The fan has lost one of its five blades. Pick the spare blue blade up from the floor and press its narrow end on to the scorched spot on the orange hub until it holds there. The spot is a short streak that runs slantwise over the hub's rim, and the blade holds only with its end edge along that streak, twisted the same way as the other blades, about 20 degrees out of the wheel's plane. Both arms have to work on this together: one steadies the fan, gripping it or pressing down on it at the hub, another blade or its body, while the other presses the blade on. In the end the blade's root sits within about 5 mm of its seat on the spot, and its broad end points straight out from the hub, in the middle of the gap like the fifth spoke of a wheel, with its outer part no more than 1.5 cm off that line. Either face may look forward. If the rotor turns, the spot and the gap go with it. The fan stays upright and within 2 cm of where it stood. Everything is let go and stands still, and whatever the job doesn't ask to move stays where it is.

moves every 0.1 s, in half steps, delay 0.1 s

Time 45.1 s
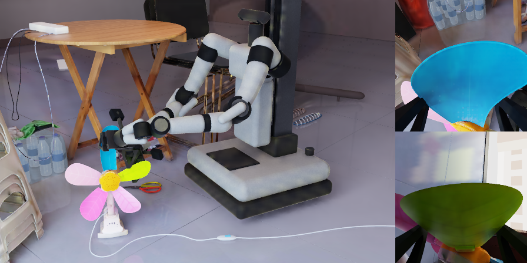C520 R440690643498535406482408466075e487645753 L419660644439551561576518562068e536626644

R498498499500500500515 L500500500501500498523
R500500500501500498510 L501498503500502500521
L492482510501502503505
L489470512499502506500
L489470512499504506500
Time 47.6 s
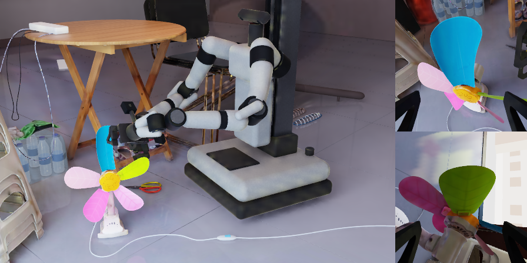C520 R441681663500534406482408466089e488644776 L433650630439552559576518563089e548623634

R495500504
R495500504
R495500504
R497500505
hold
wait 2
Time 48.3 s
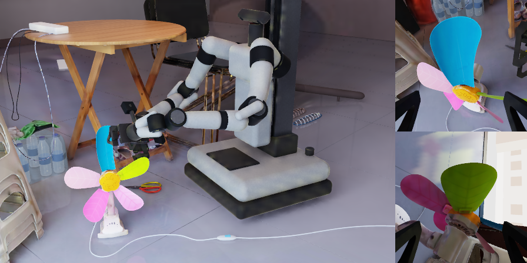C520 R441681664499535406482408466089e488644777 L433650630439552560576518563089e549624634

hold
hold
hold
hold
hold
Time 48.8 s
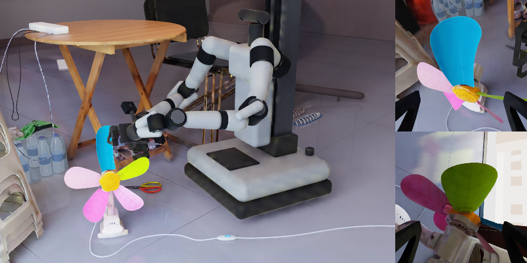C520 R441682664499535406482408466089e488644777 L433650630439552560576518563089e549624634

hold
hold
hold
hold
hold
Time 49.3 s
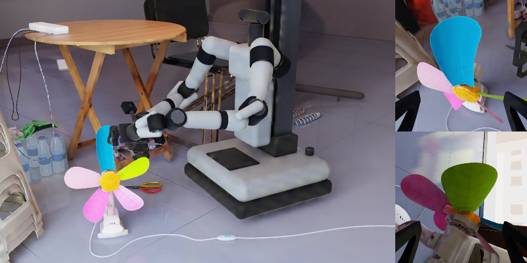C520 R441682664499535406482408466089e488644777 L433650630439552560576518563089e549624634

done
